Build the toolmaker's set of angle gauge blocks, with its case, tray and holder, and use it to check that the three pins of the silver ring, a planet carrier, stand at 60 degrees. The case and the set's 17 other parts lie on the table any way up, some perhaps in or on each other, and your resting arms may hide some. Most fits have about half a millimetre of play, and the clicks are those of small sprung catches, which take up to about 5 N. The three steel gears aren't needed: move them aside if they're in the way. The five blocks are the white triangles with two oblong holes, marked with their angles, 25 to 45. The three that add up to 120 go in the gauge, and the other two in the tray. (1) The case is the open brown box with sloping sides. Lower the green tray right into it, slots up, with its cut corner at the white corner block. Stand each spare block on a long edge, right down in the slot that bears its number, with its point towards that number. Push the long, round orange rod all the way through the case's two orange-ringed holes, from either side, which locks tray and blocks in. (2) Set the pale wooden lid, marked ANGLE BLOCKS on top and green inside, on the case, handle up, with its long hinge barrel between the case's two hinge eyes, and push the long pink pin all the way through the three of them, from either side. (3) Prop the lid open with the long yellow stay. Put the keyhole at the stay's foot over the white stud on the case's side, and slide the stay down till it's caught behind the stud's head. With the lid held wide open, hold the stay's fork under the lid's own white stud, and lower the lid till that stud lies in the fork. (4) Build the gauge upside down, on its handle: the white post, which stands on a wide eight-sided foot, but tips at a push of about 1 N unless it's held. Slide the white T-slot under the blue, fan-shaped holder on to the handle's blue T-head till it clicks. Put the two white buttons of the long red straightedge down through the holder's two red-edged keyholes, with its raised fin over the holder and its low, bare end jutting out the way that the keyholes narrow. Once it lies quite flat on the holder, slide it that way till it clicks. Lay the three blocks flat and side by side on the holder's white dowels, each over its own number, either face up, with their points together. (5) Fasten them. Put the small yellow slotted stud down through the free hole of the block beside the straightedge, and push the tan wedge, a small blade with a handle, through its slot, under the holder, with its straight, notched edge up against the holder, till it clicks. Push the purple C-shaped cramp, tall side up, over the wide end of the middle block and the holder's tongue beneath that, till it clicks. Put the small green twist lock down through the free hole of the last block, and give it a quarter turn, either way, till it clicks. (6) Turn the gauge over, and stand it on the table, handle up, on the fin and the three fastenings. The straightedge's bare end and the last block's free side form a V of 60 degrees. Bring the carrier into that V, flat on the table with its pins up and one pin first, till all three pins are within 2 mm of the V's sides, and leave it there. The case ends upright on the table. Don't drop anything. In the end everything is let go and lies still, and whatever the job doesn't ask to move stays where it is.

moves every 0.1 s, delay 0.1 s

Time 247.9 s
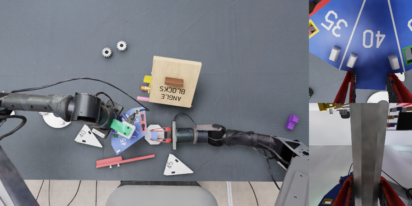C584 R497723248400497500500500400024 L466700260512599491452498412034

L514507507500502499490
L544523524500505498490
L571538532500507498490
L570537518498507498490
L542520501497505498490
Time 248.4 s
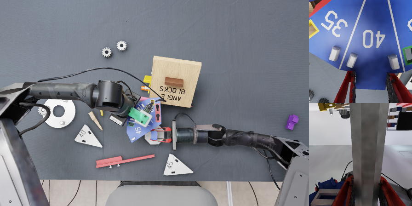C584 R497723248400497500500500400024 L486710271512599491446499416034

L514507496
L500501502
L499501502
L499501502
L499501502
hold
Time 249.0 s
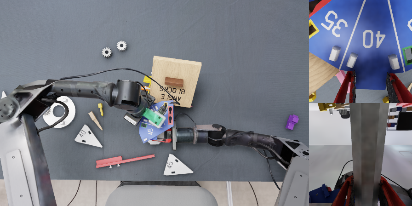C584 R497723248400497500500500400024 L489712269513599489444498417034

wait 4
L499500497
L498501494501499501490
L498501493
L499501492
L498501493
L498502493
